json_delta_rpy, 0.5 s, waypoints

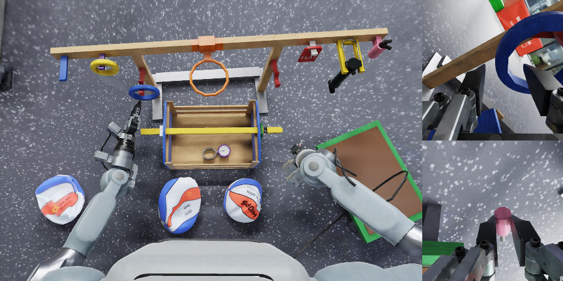R 378 -329 144, 40 -9 -91, 65 73 21, 15. L 530 269 226, 98 -16 -12, 3 -50 87, 39. Camera 155 -8 1213, 24 1 -97, 0 -100 -1

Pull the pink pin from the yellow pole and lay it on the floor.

{"right": {"position": {"x": 44.3, "y": -2.7, "z": -78.8}, "rotation": {"roll": -12.7, "pitch": 0.5, "yaw": 8.5}, "grip": 0.00}, "left": {"position": {"x": -0.1, "y": 0.1, "z": 0.0}, "grip": 0.40}}
